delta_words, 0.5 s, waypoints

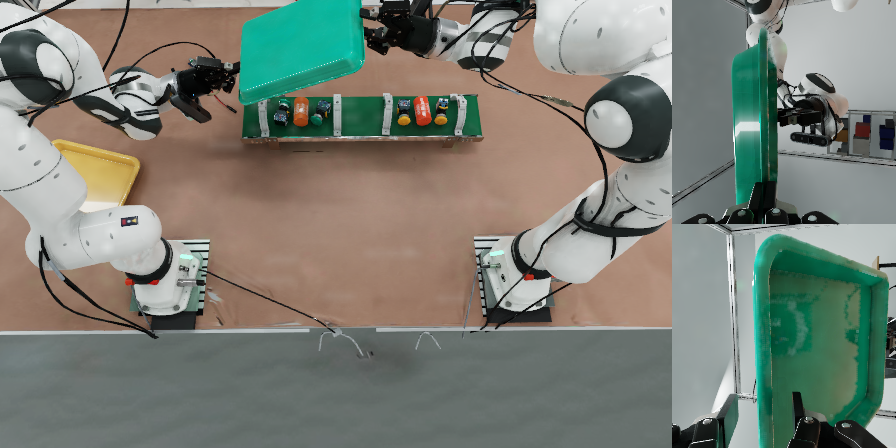R 51 625 649, -96 -28 -2, -28 96 -1, 43. L -263 755 638, 93 -37 3, 37 93 3, 6. Camera 1068, -1 96 27, 100 1 0

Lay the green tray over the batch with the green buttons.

R right 108 down 24 near 1 tipleft 1 close 11 L left 6 down 19 away 1 tipleft 5 close 6
